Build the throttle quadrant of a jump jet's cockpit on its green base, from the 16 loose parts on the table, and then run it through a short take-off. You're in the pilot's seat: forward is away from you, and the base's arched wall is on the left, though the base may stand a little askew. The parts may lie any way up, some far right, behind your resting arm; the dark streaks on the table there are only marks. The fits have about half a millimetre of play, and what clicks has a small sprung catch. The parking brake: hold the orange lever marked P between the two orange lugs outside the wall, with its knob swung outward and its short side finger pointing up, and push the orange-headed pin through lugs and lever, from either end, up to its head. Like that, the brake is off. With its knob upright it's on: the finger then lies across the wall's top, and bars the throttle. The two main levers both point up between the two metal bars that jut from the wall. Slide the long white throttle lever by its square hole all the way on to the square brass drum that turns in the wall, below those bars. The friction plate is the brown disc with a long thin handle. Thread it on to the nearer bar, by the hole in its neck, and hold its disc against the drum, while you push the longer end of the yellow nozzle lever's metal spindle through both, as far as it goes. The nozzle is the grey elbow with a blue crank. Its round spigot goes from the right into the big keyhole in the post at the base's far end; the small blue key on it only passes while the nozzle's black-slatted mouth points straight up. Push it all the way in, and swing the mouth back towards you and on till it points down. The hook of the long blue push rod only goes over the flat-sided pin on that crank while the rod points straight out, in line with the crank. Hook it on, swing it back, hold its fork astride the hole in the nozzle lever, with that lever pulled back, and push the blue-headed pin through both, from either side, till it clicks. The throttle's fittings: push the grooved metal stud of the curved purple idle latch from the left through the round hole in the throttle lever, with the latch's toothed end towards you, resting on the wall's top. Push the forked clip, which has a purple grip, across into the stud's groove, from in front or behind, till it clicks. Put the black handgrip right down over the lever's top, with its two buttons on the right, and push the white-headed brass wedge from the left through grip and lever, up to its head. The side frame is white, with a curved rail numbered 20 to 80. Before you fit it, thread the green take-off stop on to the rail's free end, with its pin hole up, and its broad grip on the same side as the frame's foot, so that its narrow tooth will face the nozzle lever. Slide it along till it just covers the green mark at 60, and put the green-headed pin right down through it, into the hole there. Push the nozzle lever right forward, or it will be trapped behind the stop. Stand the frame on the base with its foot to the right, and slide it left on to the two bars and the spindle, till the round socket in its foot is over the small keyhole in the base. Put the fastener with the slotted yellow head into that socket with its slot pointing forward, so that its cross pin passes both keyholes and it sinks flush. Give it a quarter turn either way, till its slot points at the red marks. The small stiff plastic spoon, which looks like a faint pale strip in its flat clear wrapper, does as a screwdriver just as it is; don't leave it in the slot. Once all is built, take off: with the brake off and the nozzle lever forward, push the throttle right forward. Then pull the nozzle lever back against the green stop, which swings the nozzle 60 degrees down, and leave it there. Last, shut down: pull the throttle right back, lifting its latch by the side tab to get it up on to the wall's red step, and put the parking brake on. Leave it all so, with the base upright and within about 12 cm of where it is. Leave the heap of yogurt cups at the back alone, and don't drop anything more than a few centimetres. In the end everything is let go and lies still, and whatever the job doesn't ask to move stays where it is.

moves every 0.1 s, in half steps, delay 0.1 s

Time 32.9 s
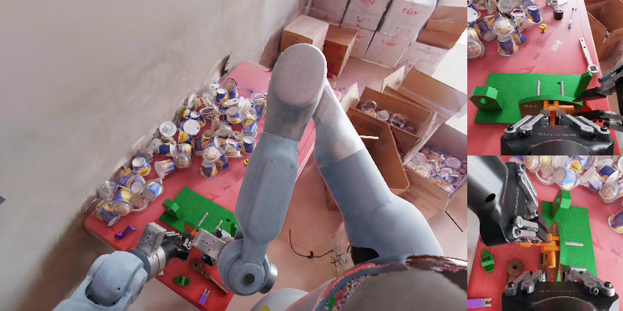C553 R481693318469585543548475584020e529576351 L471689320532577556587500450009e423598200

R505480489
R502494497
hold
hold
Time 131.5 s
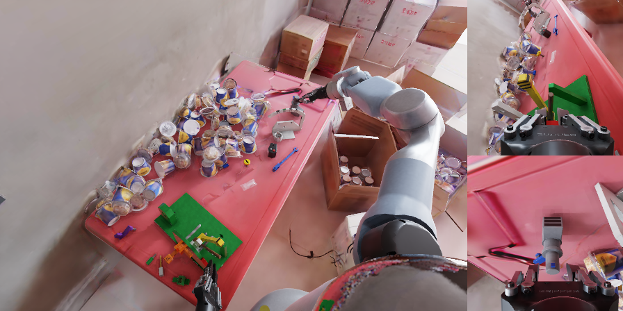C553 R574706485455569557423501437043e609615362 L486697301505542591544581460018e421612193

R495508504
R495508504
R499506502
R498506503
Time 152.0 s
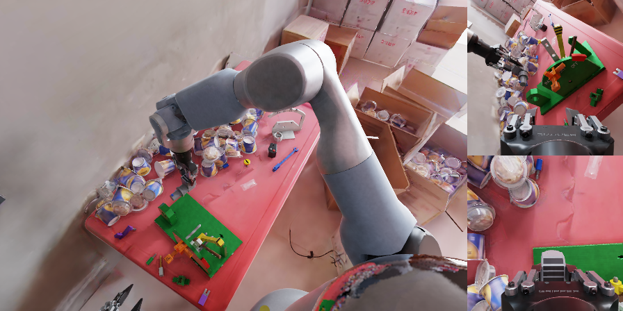C553 R462701367499600497573499432035e524566339 L441679279522550584537575446046e448620134

R484550489503494499490
R484536481
R485518490
R494506498e505508511
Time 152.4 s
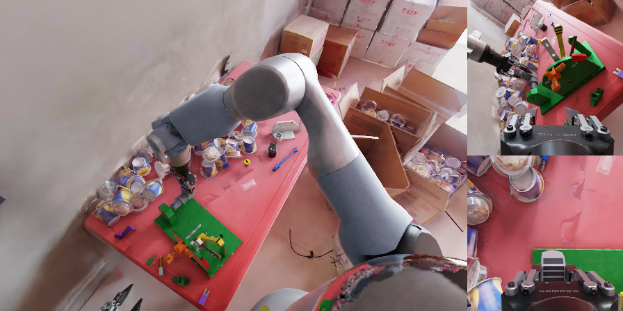C553 R460709365500600498575499434035e520571342 L441678279522550584537575446046e448620135

Re509504511
hold
hold
hold
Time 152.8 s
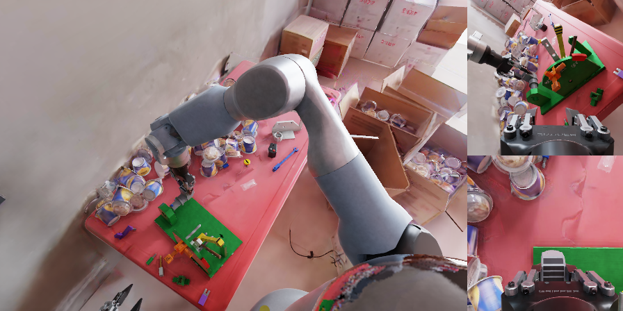C553 R459709365500600498575499434035e521572342 L441678279522550584537575446046e448620135

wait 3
R493500495501502503490
R488498489
R492498487
R496498495e507502507
Re509502508
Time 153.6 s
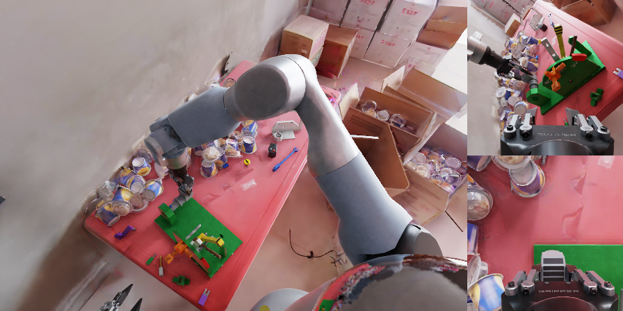C553 R458709364498600499575501433035e521572343 L441678279522550584537575446046e448620135

hold
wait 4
R501502498
hold
Re507502507
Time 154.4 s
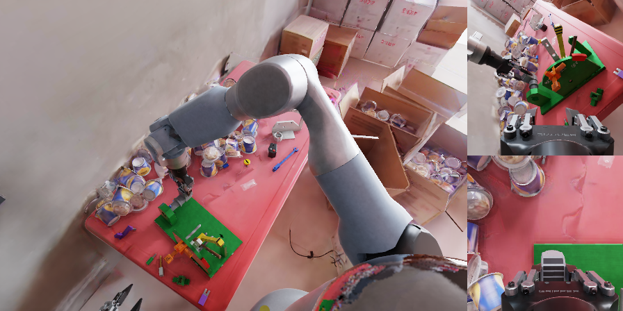C553 R458709363498600499574500433035e522573344 L441678279522550584537575446046e448620135

Re507502507
hold
hold
hold
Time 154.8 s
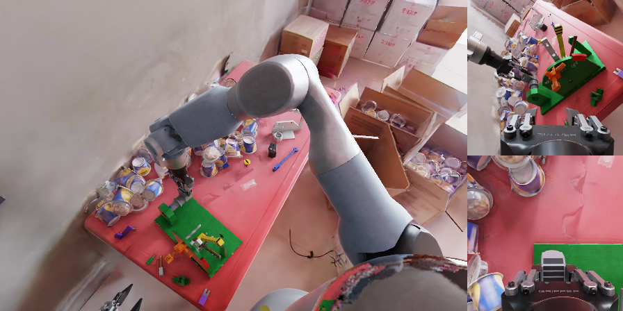C553 R458709363498600499574500433035e522573345 L441678279522550584537575446046e448620135

hold
R497500498
R495500494
R493498493
R493498493e508506510
R491498492e511508512
R491500489
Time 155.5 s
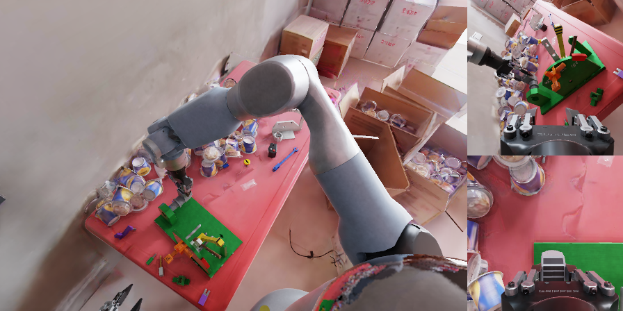C553 R457709363499600499574501433035e522574345 L441678279522550584537575446046e448620135

R489500488
R492500490502500501490
R491500492
R492498490499500502490e508508510
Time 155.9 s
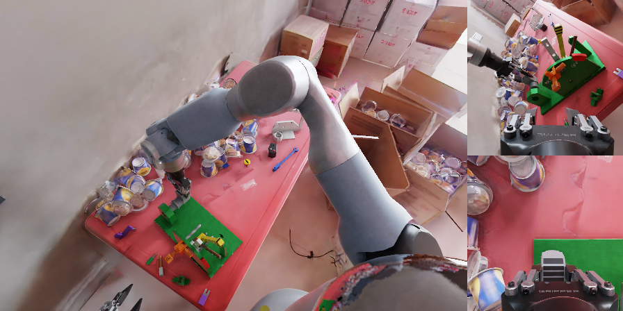C553 R456709361498600500574501433035e523575346 L441678279522550584537575446046e448620135

R490498490e508510513
R493500493
R491498492
R491498492
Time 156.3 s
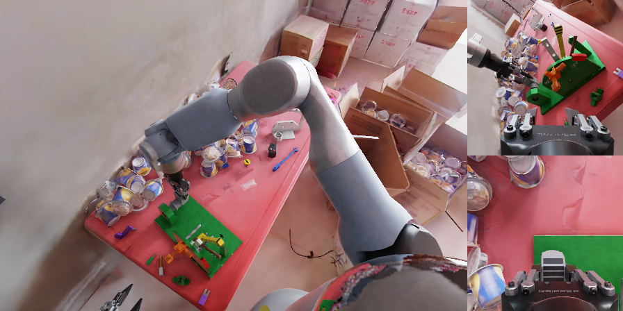C553 R455709360498600499574501433035e523576347 L441678279522550584537575446046e448620135

R490498490
R491498492
R491498492e503508507
R491498489e503508507
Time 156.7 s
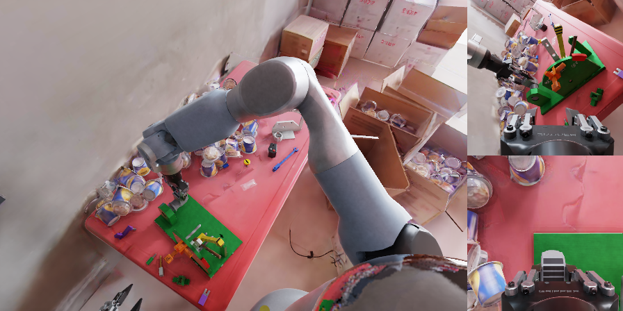C553 R454709359498600500574501433035e523576347 L441678279522550584537575446046e448620135

R491500489
R491500492
R491500492
R491500492
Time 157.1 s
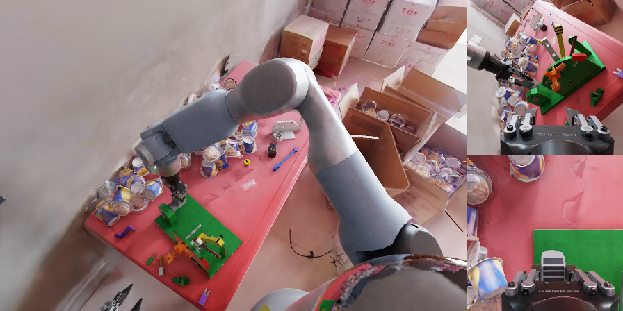C553 R453709357498600499574501433035e523577348 L441678279522550584537575446046e448620135

R491500492
R492500494
R493498495
R493500495
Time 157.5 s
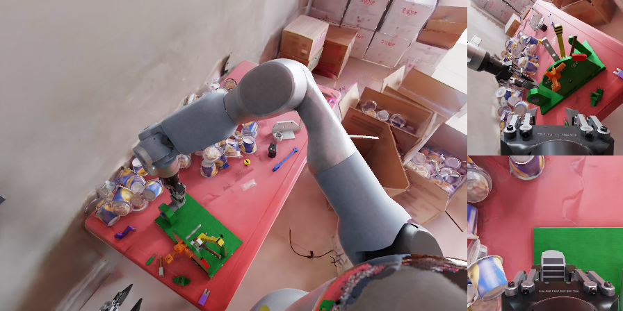C553 R452709357498600499574501433035e523577348 L441678279522550584537575446046e448620135

R493500495
R493500495
R500500500
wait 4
R499500497510500510490
R501500496521500522490
R505500493527500528490
R503502492526498530490
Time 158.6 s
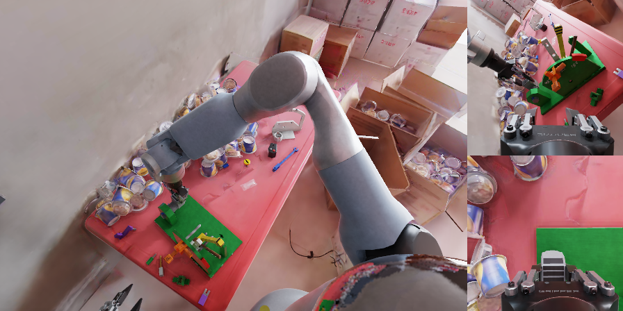C553 R452710357485598511572519433035e528574348 L441678279522550584537575446046e448620135

R503502492527498528490e521476495
R503502492527498528490e505476486
R502502494525496524490
R503502492518498523490
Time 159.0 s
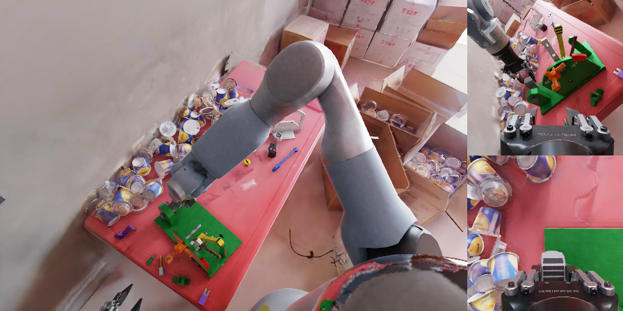C553 R453710357466589529566545440035e532571349 L441678279522550584537575446046e448620135

R500502493509498511490e491496492
R499502494e487488484
hold
hold
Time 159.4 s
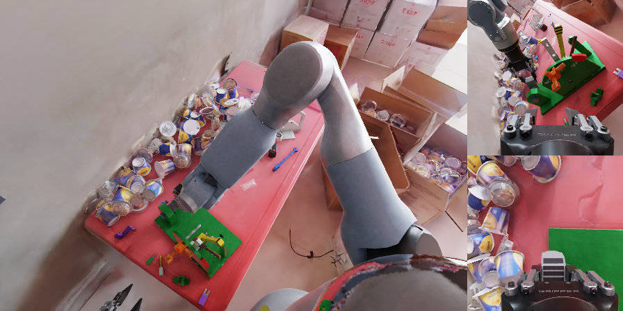C553 R453710357462586533564551442035e531570348 L441678279522550584537575446046e448620135

hold
R498500496
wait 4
R499500497499500502514
R499500497499500502510
R499500497500500500508
R502498504
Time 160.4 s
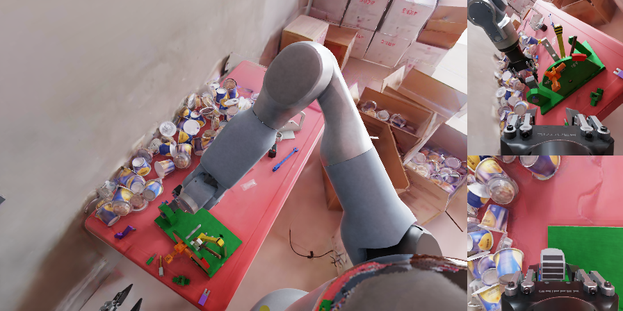C553 R452710356461586532564551442044e531570348 L441678279522550584537575446046e448620135

R501498506
R501500506
R501500506
R510482500
R516466494
R518460491e508454467
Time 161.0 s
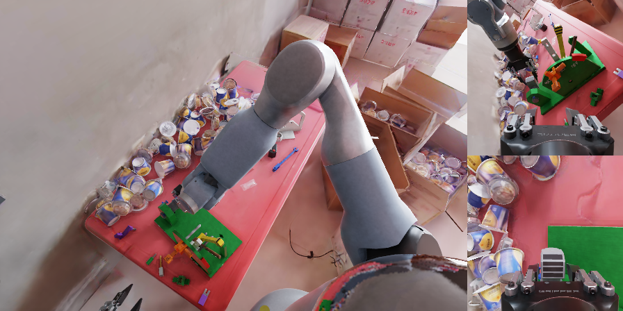C553 R453707355461586532564551442044e532568347 L441678279522550584537575446046e448620135

R518464491e501452460
R513478499
R507494505
R505502503
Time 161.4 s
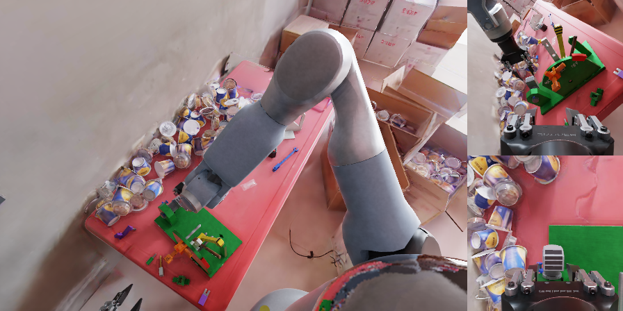C553 R455703353461586532564551442044e534561342 L441678279522550584537575446046e448620135

R504502505
R504502505
R504500505
R502500504
R502500504
R502500504
R504500505
R504500505
R502500504
R502500504
R502500504
R502500504
R502500504
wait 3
R500484500
R500466500
R493464503488494506460
R489472505475488512460e562486516
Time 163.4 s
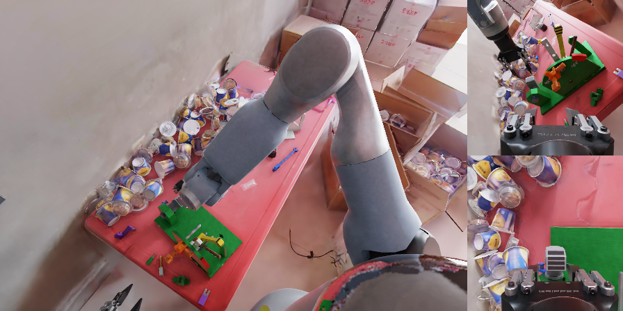C553 R455698352459587529565549442033e539560344 L441678279522550584537575446046e448620135

R486484520461482517468e581512544
R477488526451476522487
R480500535448478522500
R479508537452478523500
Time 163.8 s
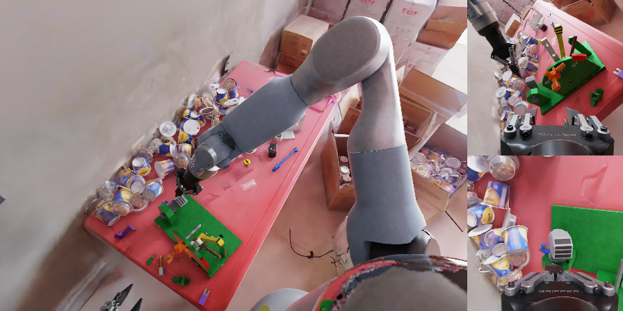C553 R451696353446583490569538439000e552566353 L441678279522550584537575446046e448620135

R488522531467486516500
R492530526482494509500
R494528505492496504500
R498530506
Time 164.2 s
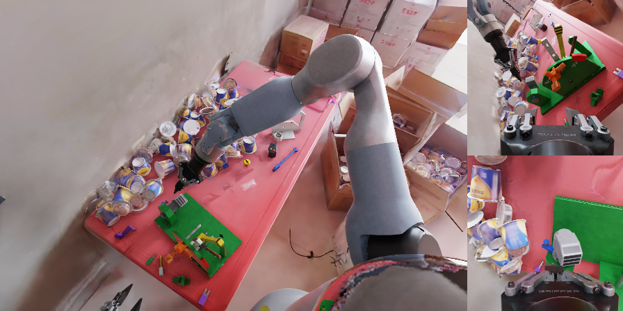C553 R450701357441576472571533438000e556577361 L441678279522550584537575446046e448620135

R498516499
R498506499
hold
hold
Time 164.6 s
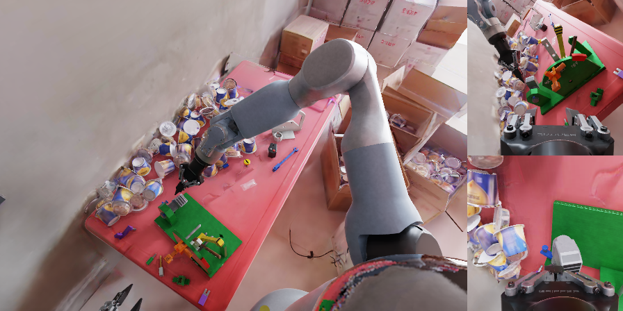C553 R449703358441576472571533438000e555579362 L441678279522550584537575446046e448620135

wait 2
R507504490499500502500
R517508483498502503500
R526512477497506505500
R527510475497508508500
R528516473495508507500
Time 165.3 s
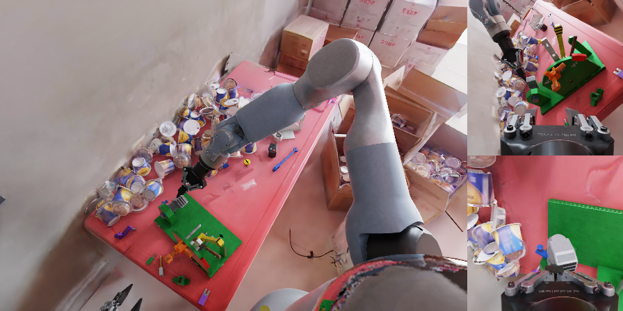C553 R452704354436572474567536435000e558580363 L441678279522550584537575446046e448620135

R527522475495508507500
R524526480495510507500
R524532480495510507500
R517536485495508507500
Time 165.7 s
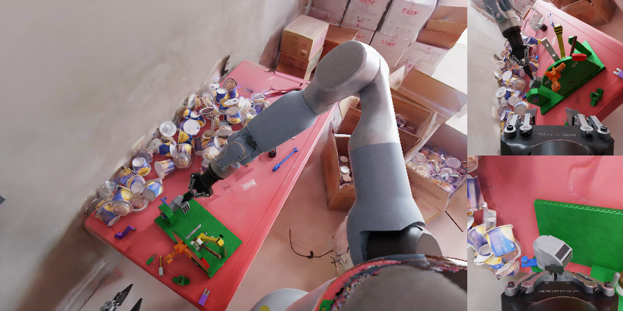C553 R455708351430568477560539430000e563583365 L441678279522550584537575446046e448620135

R514536487495508507500
R508536496495510507500
R502536497495510507500
R498534503497508508500
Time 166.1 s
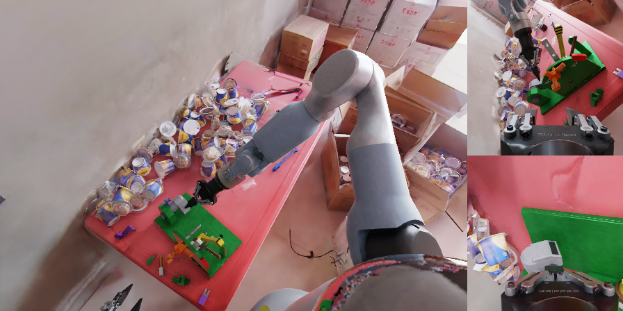C553 R456715350425563480553540425000e563590367 L441678279522550584537575446046e448620135

R493532507497508508500
R488528514497510508500
R486526517496510509500
R493516514497508508500
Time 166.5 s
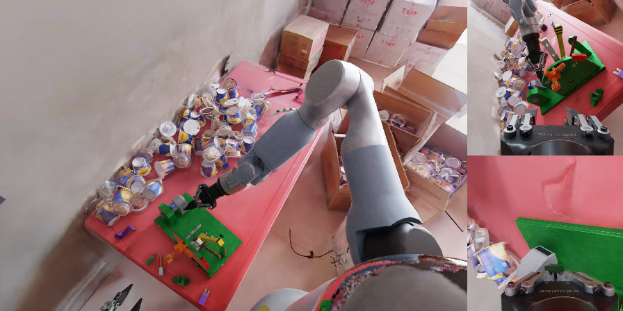C553 R454720352420557484546541421000e561596369 L441678279522550584537575446046e448620135

R501510513499506504500
R515496503
R528490498
R521490495
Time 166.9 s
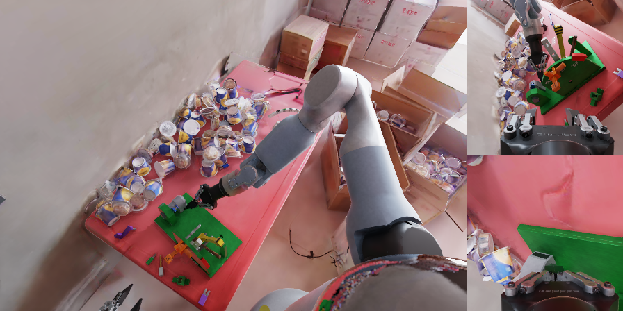C553 R456721353418556485543542420000e562598370 L441678279522550584537575446046e448620135

R507496497e519502501
Re513506502
hold
hold
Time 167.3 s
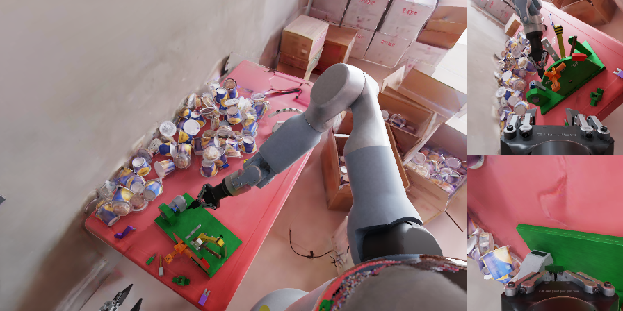C553 R457720353418556486543542420000e566598370 L441678279522550584537575446046e448620135

hold
R510484502
R518466503
R521460508499508502531
R526466508496514502531
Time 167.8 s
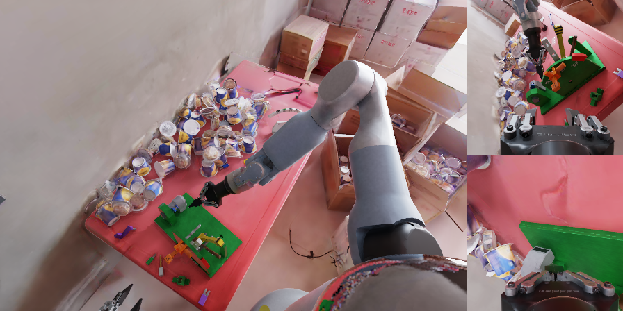C553 R460715354418556487541542419006e573596369 L441678279522550584537575446046e448620135

R545474519489536502525
R560474532483556503508
R574480530478564504500
R574482530477568506500
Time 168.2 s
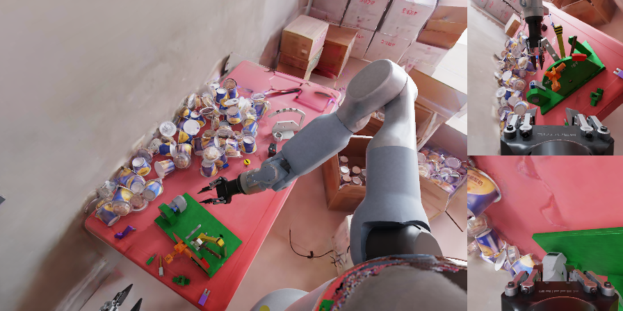C553 R471710362417554512508533406031e590598366 L441678279522550584537575446046e448620135

R575486532478568504500
R573488531478568504500
R571490535478568507500
R574494534478568507500
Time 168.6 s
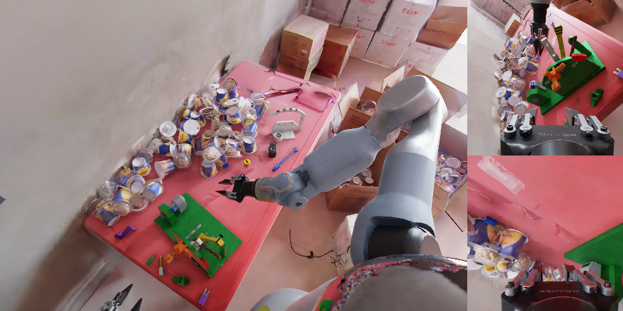C553 R487709372431556545458518411031e606606363 L441678279522550584537575446046e448620135

R573496536478568504500
R570498536478568504500
R568498540479568505500
R570500539481568504500
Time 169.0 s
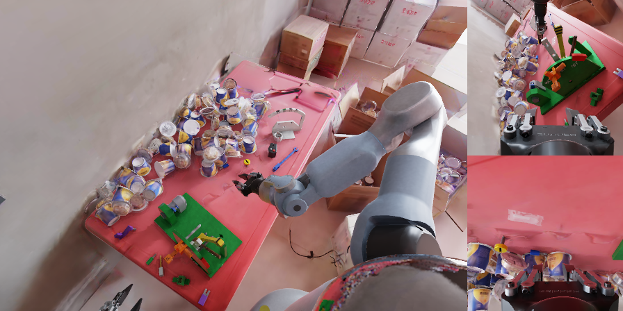C553 R504709382458564565418504443031e606608363 L441678279522550584537575446046e448620135

R569502541481568504500
R567502544482568505500
R568504549482568505500
R568508549482570505500
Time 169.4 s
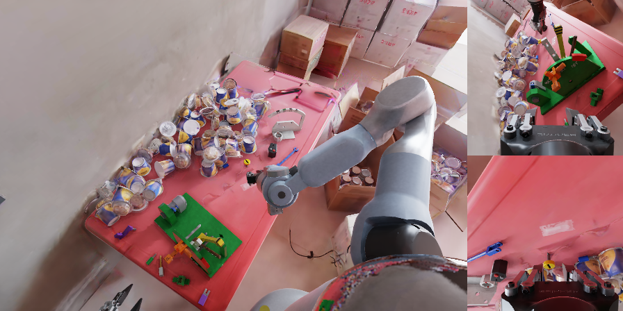C553 R520710390491574567400496491031e602607364 L441678279522550584537575446046e448620135

R568510549482572505500
R568512549481570504500
R565516550481570504500
R565520550483570503500
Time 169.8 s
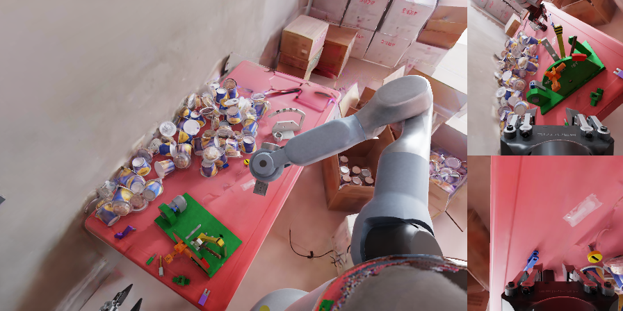C553 R535714399521584551409497542031e600607365 L441678279522550584537575446046e448620135

R554524542486558503500
R540524533489546502500
R522526520494526501500
R508528513500510500500
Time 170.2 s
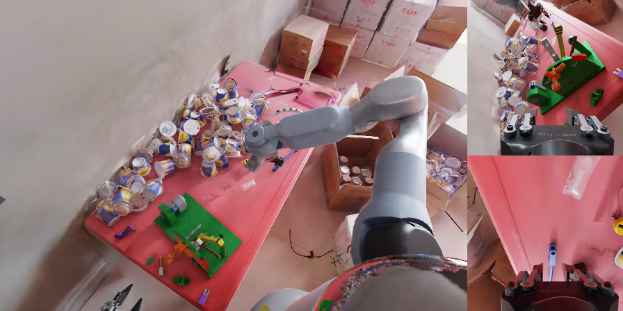C553 R543719405533588535428500569031e599609366 L441678279522550584537575446046e448620135

R503520499
R504508498
hold
Re494492501
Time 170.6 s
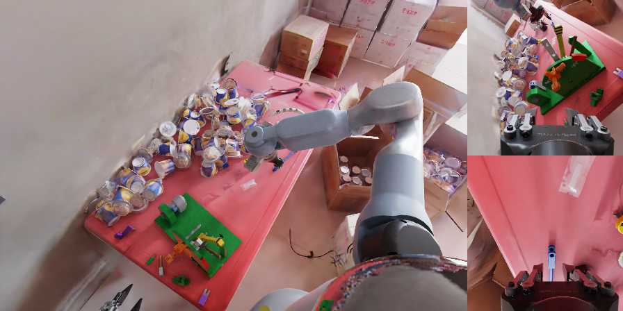C553 R544722405534588534428500570031e599612366 L441678279522550584537575446046e448620135

Re494488501
Re494486501
Re494486501
Re493486503
Re493486503
R502504501
R503508502
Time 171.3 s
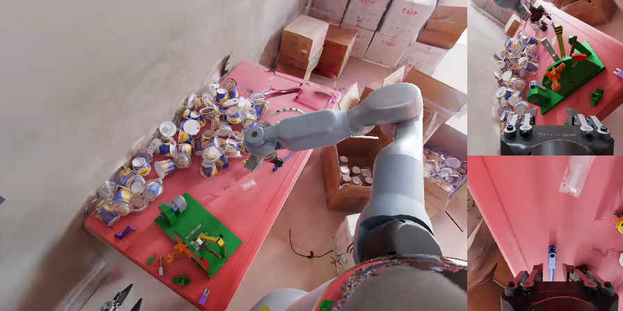C553 R544722405534588534429500570031e599613366 L441678279522550584537575446046e448620135

R505508503
R502504504498500499500
R501506503
R501508503
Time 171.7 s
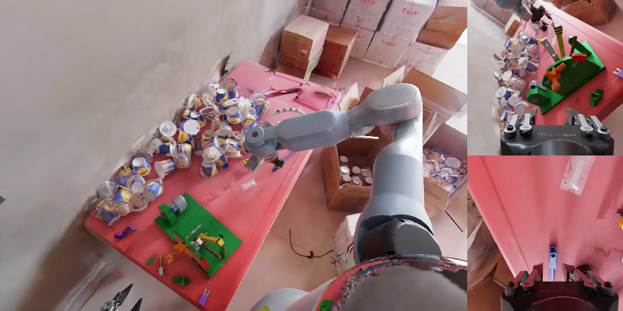C553 R545723406535588533429501571031e599613366 L441678279522550584537575446046e448620135

R502510501
R500506500
R500506500e488488504
R502508501498500499500e488488504
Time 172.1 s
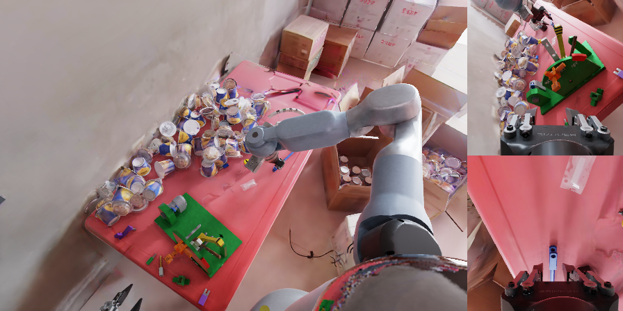C553 R545725406534588533429502570031e599613366 L441678279522550584537575446046e448620135

R501506506
R498504503
R499506502498498499500
R499508502
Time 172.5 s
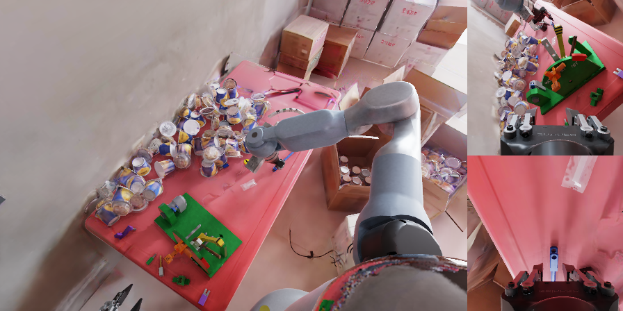C553 R546726407535588533429502570031e597612367 L441678279522550584537575446046e448620135

R501508503
R500506500498500499470
R498502499498500499470
R497500501500498500480
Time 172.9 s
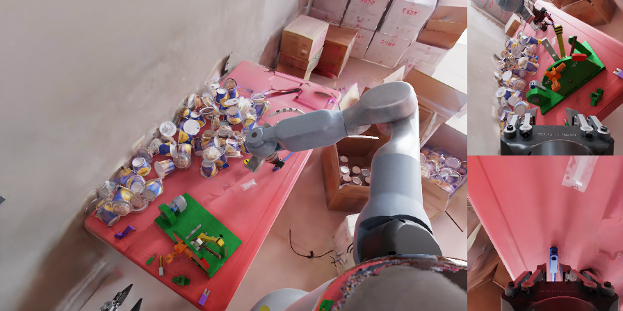C553 R546727407536588532429503571012e597612367 L441678279522550584537575446046e448620135

R498500499499498502489
R498500499499498502489
R498500499500500500489
R497496498
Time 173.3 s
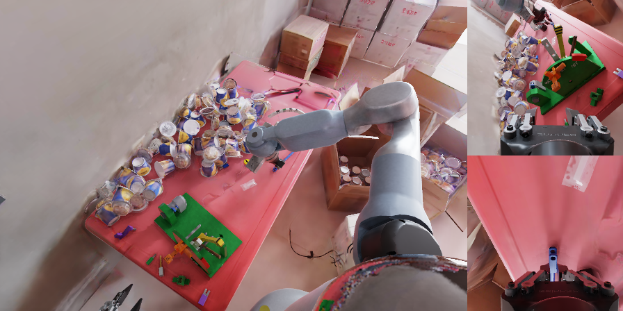C553 R546727407535588532429503570012e597612367 L441678279522550584537575446046e448620135

R497492498
R496490499
R497490501
R498494499
